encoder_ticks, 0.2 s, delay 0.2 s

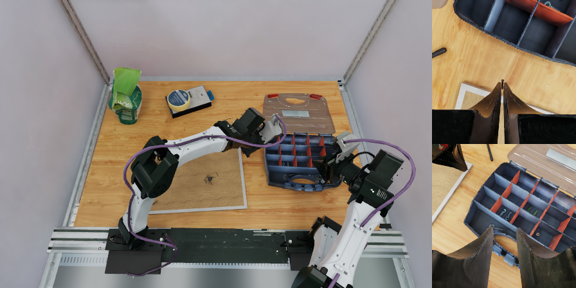R joints -36 38 43 -51 -57 -41, 208 -291 225, 79 47 -40, 51 -86 1, 29. L joints -52 120 94 -25 8 17, 317 -112 102, 28 -58 -77, -93 -35 -8, 2. Camera -155 14 969, 49 2 -87, 1 -100 -2
1643,2476,2537,1469,1396,1581,29,1460,3410,3115,1763,2134,2238,2

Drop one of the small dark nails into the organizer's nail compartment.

1643,2476,2537,1469,1396,1581,30,1435,3483,3210,1952,2071,2100,0
